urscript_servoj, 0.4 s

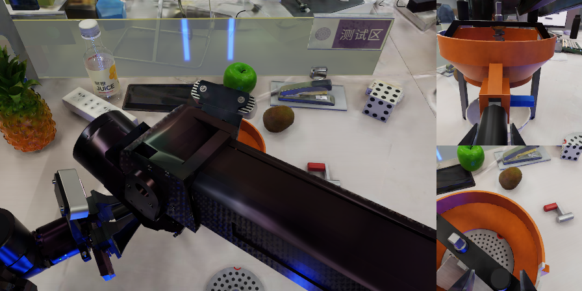R joints 52 116 110 -67 52 69, 379 -38 213, 72 -33 -60, -42 -91 0, 33. L joints -12 114 31 87 50 -1, 362 86 126, 47 -88 4, -88 -47 -1, 20. Camera 71 -26 604, 65 -1 -76, -1 -100 0
servoj([0.9087, 2.0248, 1.9247, -1.1613, 0.9045, 1.2078]) # right
rq_move(160) # right
servoj([-0.2079, 1.9835, 0.5481, 1.5227, 0.8782, -0.0251]) # left
rq_move(196) # left

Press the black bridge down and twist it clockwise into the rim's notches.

servoj([0.9081, 2.0255, 1.9285, -1.1603, 0.9203, 1.2130]) # right
rq_move(155) # right
rq_move(255) # left
